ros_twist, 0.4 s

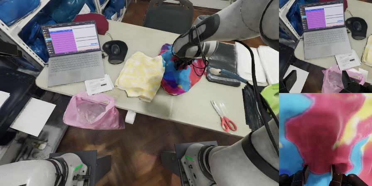R 546 -338 30, -3 0 -100, 16 -99 -1, 46. L 355 373 414, 49 2 -87, -1 -100 -2, 89. Camera 71 -3 717, 41 -6 -91, -7 -100 3

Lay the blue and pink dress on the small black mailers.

right_twist: {linear: {x: 0.002, y: 0.000, z: 0.001}, angular: {x: 0.00, y: 0.00, z: 0.00}}
right_gripper: {position: 0.000}
left_twist: {linear: {x: 0.000, y: 0.000, z: 0.000}, angular: {x: 0.00, y: 0.00, z: 0.00}}
left_gripper: {position: 0.089}
